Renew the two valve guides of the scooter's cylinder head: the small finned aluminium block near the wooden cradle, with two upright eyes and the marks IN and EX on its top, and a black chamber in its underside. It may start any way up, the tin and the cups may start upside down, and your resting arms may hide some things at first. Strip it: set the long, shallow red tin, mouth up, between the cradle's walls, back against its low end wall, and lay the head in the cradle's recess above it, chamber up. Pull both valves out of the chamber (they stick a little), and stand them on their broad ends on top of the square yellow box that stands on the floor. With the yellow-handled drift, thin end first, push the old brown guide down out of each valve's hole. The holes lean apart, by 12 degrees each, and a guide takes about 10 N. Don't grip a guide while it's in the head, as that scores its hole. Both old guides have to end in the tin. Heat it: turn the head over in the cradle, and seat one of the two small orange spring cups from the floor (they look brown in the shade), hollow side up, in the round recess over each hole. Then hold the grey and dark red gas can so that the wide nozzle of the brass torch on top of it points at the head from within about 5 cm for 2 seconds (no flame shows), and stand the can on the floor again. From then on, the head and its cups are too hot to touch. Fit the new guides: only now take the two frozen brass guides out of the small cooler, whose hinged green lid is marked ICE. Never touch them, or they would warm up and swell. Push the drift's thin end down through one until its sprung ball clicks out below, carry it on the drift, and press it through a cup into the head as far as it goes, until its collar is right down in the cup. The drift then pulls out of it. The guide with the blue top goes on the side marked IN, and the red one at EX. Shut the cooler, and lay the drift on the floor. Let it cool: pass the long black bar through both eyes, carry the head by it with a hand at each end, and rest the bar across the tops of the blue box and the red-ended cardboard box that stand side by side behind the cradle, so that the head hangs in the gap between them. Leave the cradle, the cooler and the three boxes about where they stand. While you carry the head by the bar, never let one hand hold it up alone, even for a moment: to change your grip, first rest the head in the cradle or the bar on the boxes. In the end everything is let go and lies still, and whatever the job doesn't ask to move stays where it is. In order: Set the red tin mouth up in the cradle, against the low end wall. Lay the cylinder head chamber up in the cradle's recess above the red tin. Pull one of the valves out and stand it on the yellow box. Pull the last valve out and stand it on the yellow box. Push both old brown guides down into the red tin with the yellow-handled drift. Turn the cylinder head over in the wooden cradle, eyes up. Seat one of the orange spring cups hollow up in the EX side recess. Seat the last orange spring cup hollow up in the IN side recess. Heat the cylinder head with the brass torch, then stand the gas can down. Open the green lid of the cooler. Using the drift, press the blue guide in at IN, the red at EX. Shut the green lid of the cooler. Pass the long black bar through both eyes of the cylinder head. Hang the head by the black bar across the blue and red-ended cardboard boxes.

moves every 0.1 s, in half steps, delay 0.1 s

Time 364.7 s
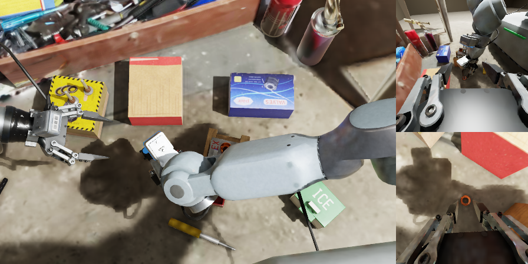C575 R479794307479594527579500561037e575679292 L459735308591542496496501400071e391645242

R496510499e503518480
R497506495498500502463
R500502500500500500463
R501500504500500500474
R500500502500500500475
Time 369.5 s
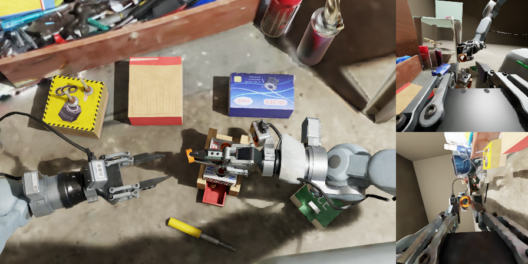C575 R496733299400499506498600490025e630668273 L487732295597506525526491404041e395661219

R502492488 L509498505
R501496492 L502498502
R500496498
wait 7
L513502506
L525502510
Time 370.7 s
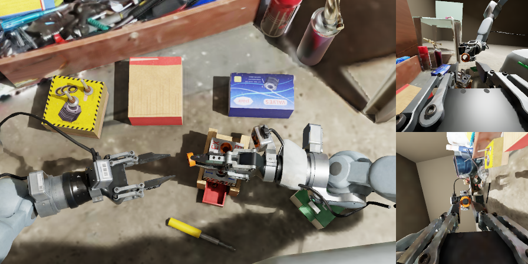C575 R497732298400497508496599490025e631669272 L489733295596507526526491404041e397664216

L531498510
L525498510e518526488
L517498506e518526484
L511496506
L512500504
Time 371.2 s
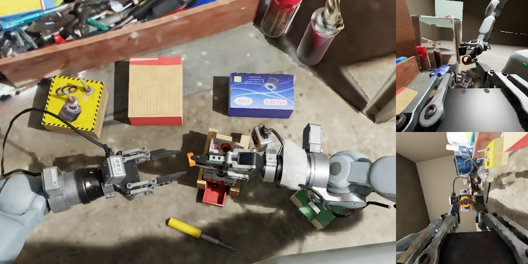C575 R497732298400497508496599490025e631669272 L495733297596506526526491404041e400668215

L516500504
L518500504e516520490
L514498504e518522486
L508496503502500498460
L500498502502500498460
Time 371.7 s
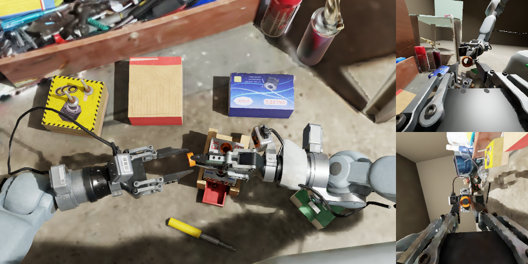C575 R497732298400497508496599490025e631669272 L498733298596506526526491404029e402671213

L500500500500500500471
L500500500500500500476
L500500500500500500476
L500500500500500500476
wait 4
R500500500500500500515
R500500500500500500515
R529502496500500500513
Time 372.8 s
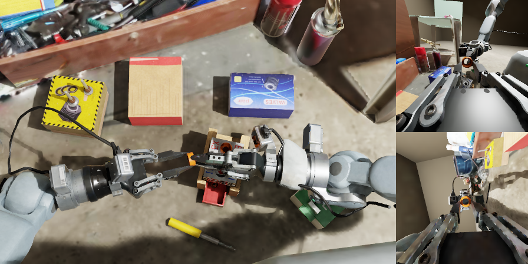C575 R497732298400497508496599490031e631668271 L498733298597506525526491404025e403671213

R559502494 Le510510489
R565508495 Le512514486
R547508495515498492526 L506508501491490509490
R533504493530494488526 L510518499481482520490
R531500498536494487524 L519514491479482523490
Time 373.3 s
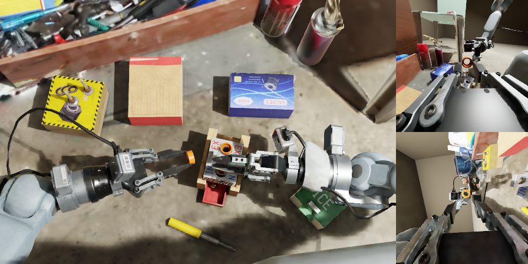C575 R508733296400499506499600497053e636664269 L498735299594512530532488406025e402671210

R528498500538496487510 L525508491479482521490
R527498498536496487500e526476486 L525506493479482521490
R527498498536494487500e525476483 L525508493479482521490
R526496502536496487500 L525506493479480521490
R526498502536496487500 L525506493479480521490
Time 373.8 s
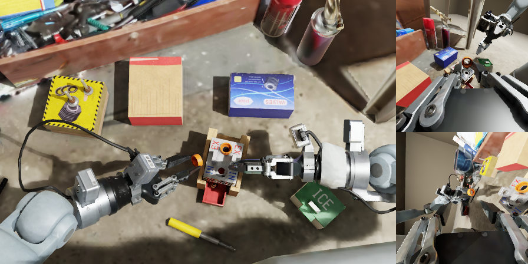C575 R515734295401510503511595530070e642657267 L501741299582540542553478418025e397663204

R526496500536494489500 L525506493479482521490
R526496500536494489500 L525506497481482522490
R527498498536496487500 L527504498481482522490
R527496498536496487500 L527504496479480521490
R525496497534494487500 L524504499479480521490
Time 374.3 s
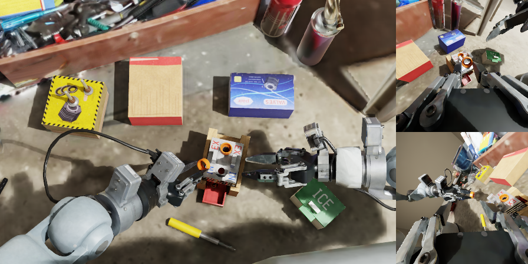C575 R523734294403522503519576563070e648649264 L505747297559568545574477437025e401667204

R527496498534494489500 L524502503481482520490
R527496498536494489500 L521504507481480522490
R527498498536496487500 L521504509481478522490
R525500497536496487500 L523504507481482522490
R525502495536494489500 L519508507483484524490
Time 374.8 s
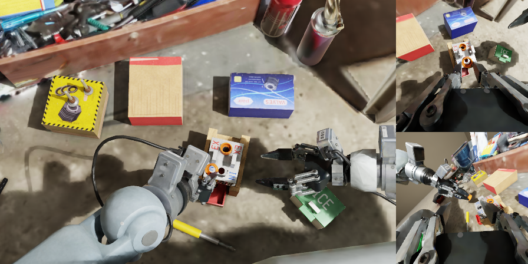C575 R529734294405531507523552582070e652643261 L508751296537585538588482456025e409678212

R525512495534494489500 L523508509483482524490
R527520498534496487500e509492479 L523510509481482524490e568544588
R525528493532496488500e507500481 L523510511481482520490e572540579
R523530497530496490500 L516510516485484518490
R518528499521496493500 L514508512490488513490
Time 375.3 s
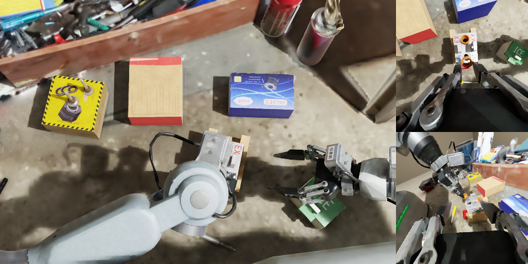C575 R535739293409539513523521595070e654640257 L512755295512596525596495473025e421685236

R512524500515498494500 L512512512495492505490e522500545
R508522497513498496500 L506516513e500484546
R507518495510498497500 L502516516500498502490
R507516495508500497500 L505514511
R506514497506500497500 L509510509e499484536
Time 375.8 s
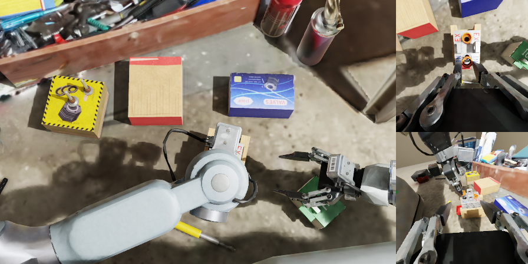C575 R538744293410541517522507597070e654641256 L512759296505598521598500478025e425686245

R505514495506498497500 L509510511500498500490e494476546
R505514497508498497500 L504510515
R503510496506498499500 L509506511
R501506496e499508490 L509500507e499488520
Re501506490 L511496508e499488520
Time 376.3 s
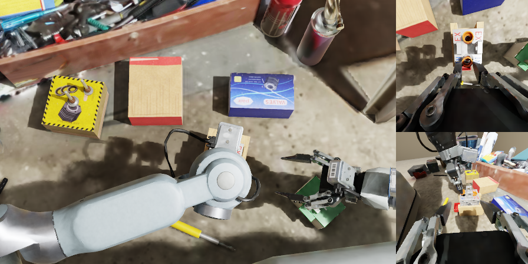C575 R540747293411542519521500598070e654642256 L513763297504598520598501479025e425683251

L507494511
L509496507
L509494507
L508496503
L504498501
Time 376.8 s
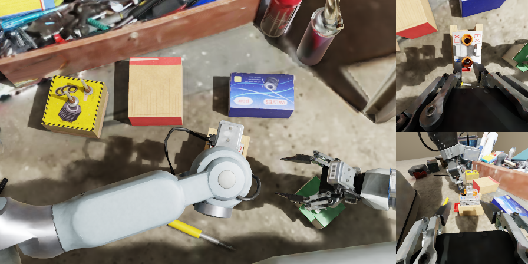C575 R540747293411542519521500598070e654643255 L513762298504598521598500479025e425682253

L504500499
L502500500
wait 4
L502504502
L504510503504500499490
L500512500e492480525
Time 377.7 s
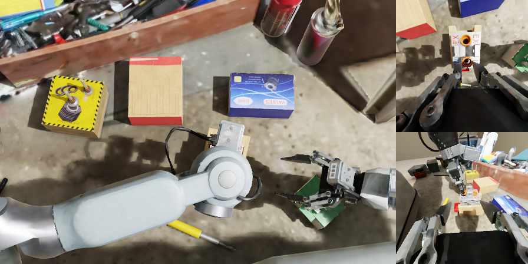C575 R540747293411542519520500598070e654643255 L514762299505597522598500479025e425681254

L497512492e491474535
L492506501
L496506499
L496508499e499486522
L498510502e500482528
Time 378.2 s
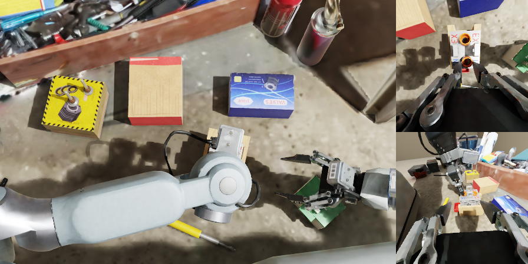C575 R540747293411542519520500598070e654643255 L514764298506597523598499479025e424678257

L496510499
L496508497
L497508495
L497508495
L497508495
L497508495
L497508495
L497508495
L497508495
L497508495
L497508495
L497508495
L497508495
L495500495
L495492495
L495496495
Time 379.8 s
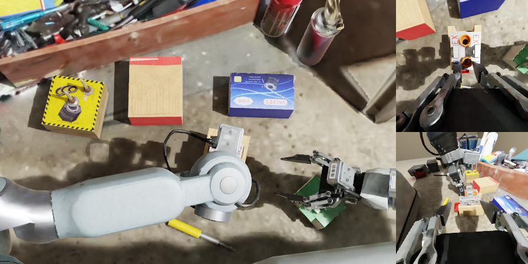C575 R540747293411542518520500598070e654643255 L514764298506597523598499479025e423676261

L498502500e499488518
L498506500e499486520
L494506499
L496508499
L496512499
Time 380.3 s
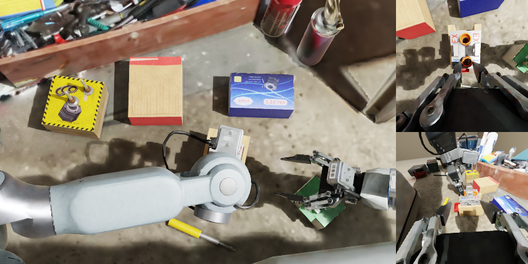C575 R540747293411542518520500598070e654643255 L514764298506597523598499479025e423674263

L496510497
L499506496
hold
hold
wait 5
R510506528502516500525 L500502498500500502514
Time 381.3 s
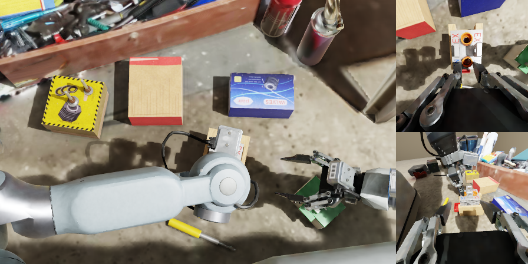C575 R540747293411542518520500598070e654643255 L514765298505597523598500479025e423674263

R520512555504532503525 L500502498500500500514
R526514562505536505520 L499478492500500500512
R526516562505536505507 L493452491
R525516564505536505500 L501432494
R526514562503536505500 L500430498e487470522
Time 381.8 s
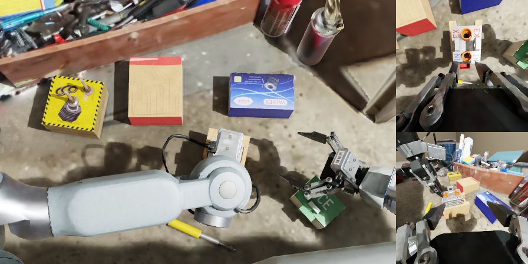C575 R545750307419538544546497589096e653647254 L513760295504598521598500479037e422673263

R526514562503536505500e489536478 L502456502e490470525
R525514564506536503500e487542476 L501480508
R525516566506538503500 L499494506
R525516564505538505500 L501494506
R525514564505538505500 L501496506e501478524
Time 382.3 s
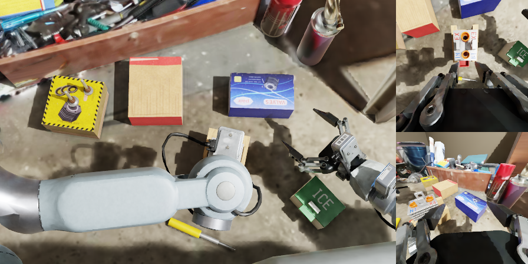C575 R551754324437533570573495568097e649657250 L513754294505597522598500479037e420669266

R527514564505536505500 L501496506e500474528
R525514564505536505500e469554477 L499498506
R527514566505538505500e463558473
R529514565505538505500
R531514567506538503500 Le500474526
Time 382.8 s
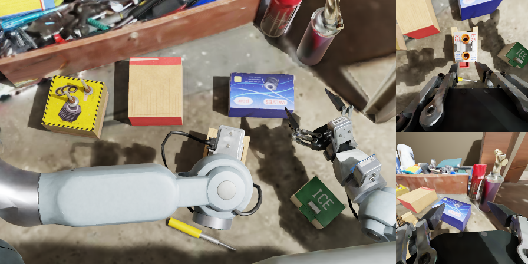C575 R558758342465527590593496538097e639671247 L513753295505597523598500479037e420666269

R531516567506538503500 Le502470531
R527514568505538505500e439560487 L497498506
R527510566506534503500e439556485
R527510552504530503500
R525512540502524502500 Le503474525
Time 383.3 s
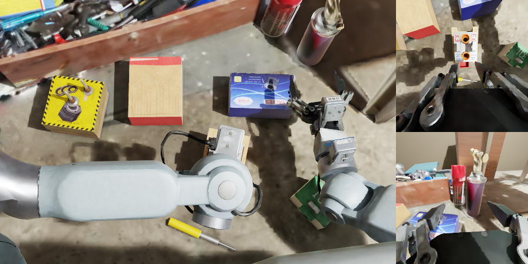C575 R564761356491522597599498510097e627683245 L513753295505597523598500479037e421664272

R512504526502514500500 Le504472529
R511500526504512501500e473520492 L497498504
R513502524502512500500e469522490
R511506520502512502500
R514504516502510500500 Le505476521
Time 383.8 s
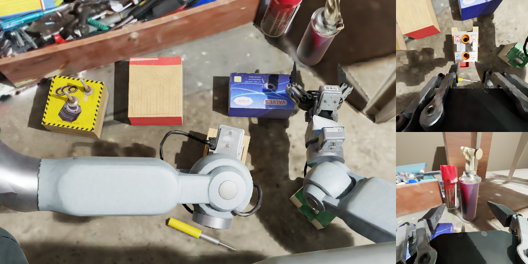C575 R567763363504521598600499496097e618690245 L513753295505597523598500479037e421660275

R510502516502508500500 Le507474525
R507498519502508500500
R507498519502510502500e475516494
R505498519502508502500e473516490
R507502509 Le506482517
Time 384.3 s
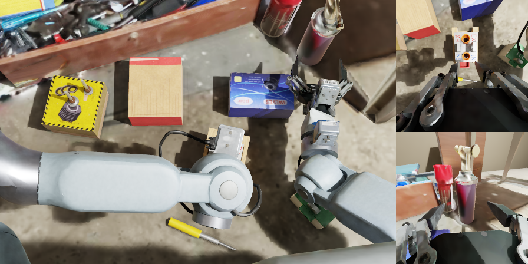C575 R568763367510520598600500490097e614692245 L513753295505597523598500479037e422658277

R508504501 Le506484515
hold
hold
hold
R503504525
R507508549
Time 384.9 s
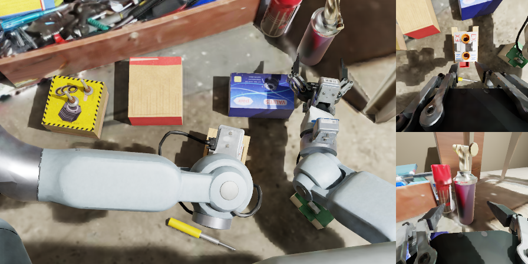C575 R569764368511520597599500489097e611693245 L513753295505597523598500479037e422656279

R508500544
R509498540
R505506537e473510508
R507502537e473510508
R512504530
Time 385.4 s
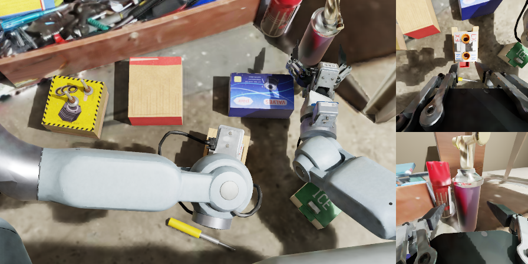C575 R570765377510520598599500489097e607694249 L513753295505597523598500479037e422656279

R509504525
R505500525
R502500516
R502500512e484506500
R502500514e482506499
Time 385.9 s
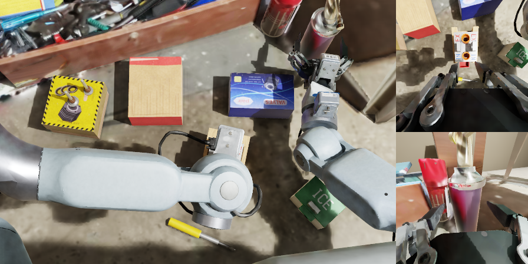C575 R571766382511520597599500489097e604695251 L513753295505597523598500479037e422656279

R506502515
R506504515
R504500517
R501498510500502500460
R501498504500502500460
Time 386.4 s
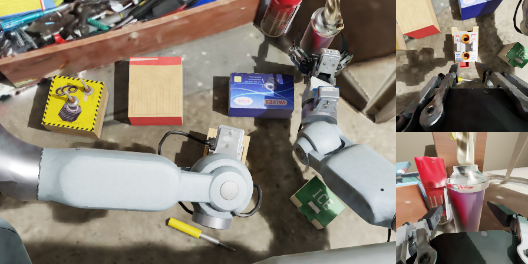C575 R571767385511520597599500489092e602696252 L513753295505597523598500479037e422656279

R499498504502500500460
R499496504502500500460
R499496504500500500460
R500496502500500500460
R500496502502500500460
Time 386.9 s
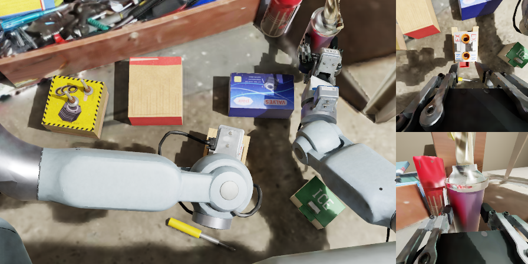C575 R572767385512520597599500488052e601696252 L513753295505597523598500479037e422656279

R500496502502500500460
hold
R498496502
R498496502
R498498502
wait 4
R500480500 L492498515511508493533
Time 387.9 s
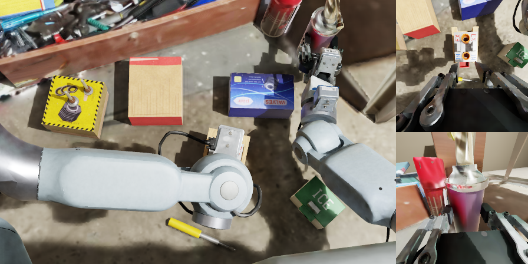C575 R572767385512519597599500488052e602696252 L513753295505597523598500479037e421656278

R500460500 L483494532524514487533
R498448488494494497490 L473494522526516488523
R498450473488490496490 L479494509526516488507
R497452453485484494490 L480494497524516489500
R490454440481480493490 L481498489520514489500
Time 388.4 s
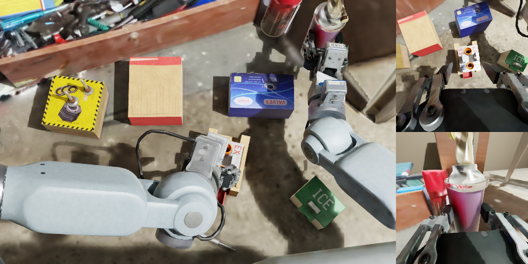C575 R571758382508525597600497493052e613692248 L510751302519589542594496467070e411652272

R491464448483484494490 L486500488513510492500
R490472444483484494490 L486502488513510494500
R489478434481482493490e562458464 L489496490519512491500
R497484437483484494490e553460467 L484502486515510492500e469496459
R497486437483484494490 L484504482513510492500
